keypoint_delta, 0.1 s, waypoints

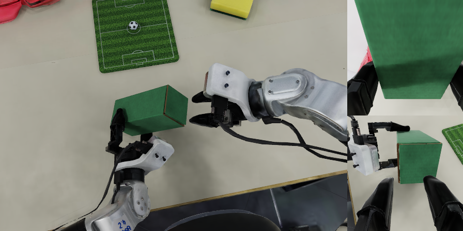R 41 504 198, -78 61 10, 14 2 99, 34. L -81 602 212, -3 16 99, 62 78 -11, 64. Camera 672, 0 94 35, 100 0 0

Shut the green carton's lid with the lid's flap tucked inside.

R500499498500502508500501499 L497503500470469505521532495
